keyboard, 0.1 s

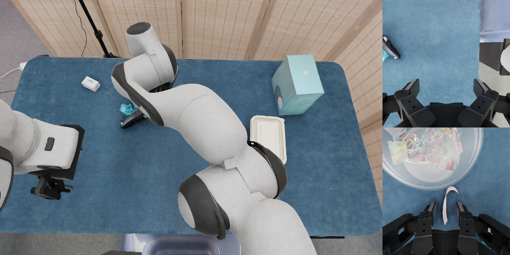R -115 808 429, 8 99 -15, -29 -12 -95, 31. L -266 524 104, 2 100 -1, -6 -1 -100, 85. Camera 831, 1 93 36, 100 -1 0

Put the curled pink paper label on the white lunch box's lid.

R> x31
